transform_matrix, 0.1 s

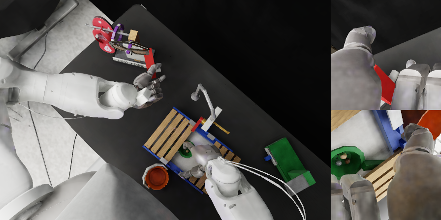R 319 -32 76, -41 8 -91, -78 -54 30, 90, tips -58 -49 198, -55 -154 197, -19 -80 96, 0 -82 92, 20 -87 81. L 483 248 170, 99 -12 0, -3 -30 -95, 65, tips -51 65 200, -50 140 200, -17 78 100, 1 80 93, 21 83 84. Camera 261 25 998, 15 14 -98, 68 -73 0
right matrix: 0.471 -0.782 -0.407 0.319 -0.836 -0.544 0.077 -0.032 -0.282 0.304 -0.910 0.076; gripper: 0.090; thumb: -0.058 -0.049 0.198; index: -0.055 -0.154 0.197; middle: -0.019 -0.080 0.096; ring: 0.000 -0.082 0.092; little: 0.020 -0.087 0.081
left matrix: -0.115 -0.035 0.993 0.483 -0.948 -0.296 -0.120 0.248 0.298 -0.955 0.001 0.170; gripper: 0.065; thumb: -0.051 0.065 0.200; index: -0.050 0.140 0.200; middle: -0.017 0.078 0.100; ring: 0.001 0.080 0.093; little: 0.021 0.083 0.084

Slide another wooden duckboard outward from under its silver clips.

right matrix: 0.472 -0.782 -0.407 0.317 -0.835 -0.544 0.077 -0.019 -0.282 0.304 -0.910 0.076; gripper: 0.093; index: -0.054 -0.153 0.197
left matrix: -0.116 -0.036 0.993 0.483 -0.947 -0.297 -0.121 0.248 0.299 -0.954 0.000 0.170; gripper: 0.067; index: -0.050 0.139 0.200
